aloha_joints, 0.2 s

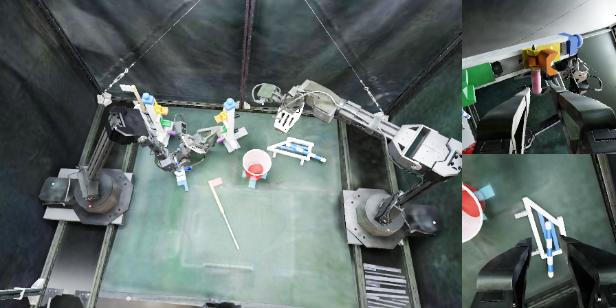R joints -36 4 2 -2 71 -12, 262 -135 190, 14 10 -98, 91 -41 9, 31. L joints 29 37 47 177 109 94, 239 79 161, 49 -76 43, -28 33 90, 23. Camera -229 14 984, 42 2 -91, 8 -100 1
[0.508, 0.646, 0.814, 3.093, 1.910, 1.644, 0.37, -0.637, 0.076, 0.035, -0.030, 1.239, -0.210, 0.51]

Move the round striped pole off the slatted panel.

[0.501, 0.646, 0.830, 3.087, 1.910, 1.643, 0.39, -0.679, 0.068, 0.100, -0.044, 1.274, -0.244, 0.50]
